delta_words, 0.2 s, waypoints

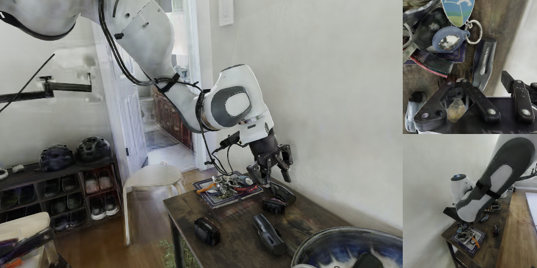R 192 363 588, 33 94 -10, 84 -25 48, 58. Camera 404, -2 32 95, 100 7 0

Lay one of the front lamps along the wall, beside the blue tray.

R right 3 down 8 near 1 tipnear 1 cw 1 open 1
